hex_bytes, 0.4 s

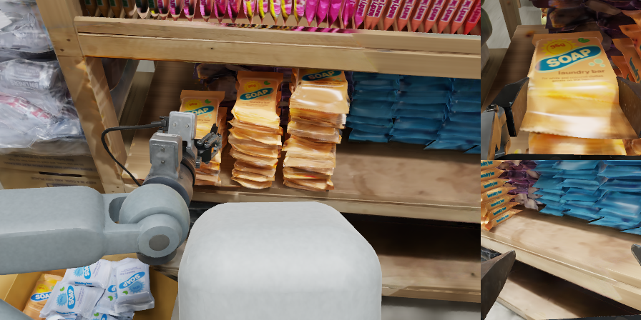R 465 685 452, -42 26 87, 90 2 43, 101. L -83 647 625, 11 33 94, 99 0 -12, 68. Camera 800, 0 77 64, 100 0 0

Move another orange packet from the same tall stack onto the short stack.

8008008008008008000007967FE829800800800815
